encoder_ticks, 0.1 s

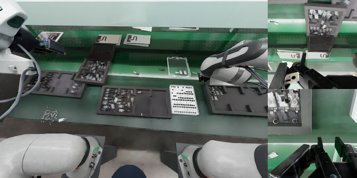R joints -18 9 5 -147 5 165 -20, 483 -415 65, 17 0 -99, -4 100 -1, 30. L joints 4 -64 7 -159 1 127 9, 350 366 400, 51 -1 -86, 0 100 -2, 88. Camera 43 10 704, 47 7 -88, 8 -100 -3
1847,2149,2101,380,2110,3929,1817,30,2098,1323,2129,236,2056,3488,2151,88

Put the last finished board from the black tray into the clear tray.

1801,2102,2110,348,2148,3878,1731,30,2098,1323,2129,236,2056,3488,2151,88
